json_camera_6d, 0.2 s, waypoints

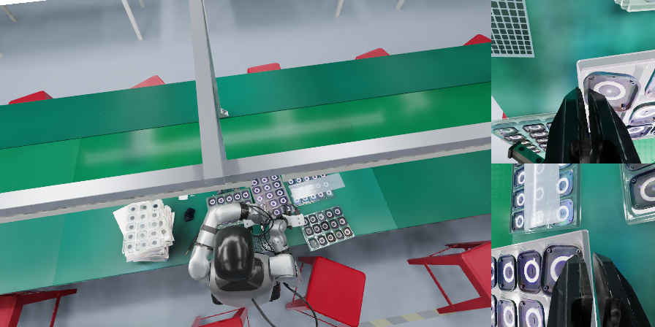R 206 233 1186, 46 -18 87, 20 97 10, 7. L 102 259 1173, 31 31 90, -22 -90 38, 4. Camera 1235, -2 -47 -88
{"right": {"position": [0.206, 0.233, 1.186], "rotation": [0.866, -0.132, -0.481, 0.203, 0.974, 0.098], "gripper": 0.007}, "left": {"position": [0.102, 0.259, 1.173], "rotation": [-0.926, 0.313, 0.211, -0.217, -0.898, 0.383], "gripper": 0.004}}

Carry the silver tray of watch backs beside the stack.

{"right": {"position": [0.207, 0.235, 1.185], "rotation": [0.865, -0.129, -0.485, 0.198, 0.976, 0.092], "gripper": 0.000}, "left": {"position": [0.100, 0.257, 1.175], "rotation": [-0.926, 0.319, 0.204, -0.228, -0.900, 0.372], "gripper": 0.000}}
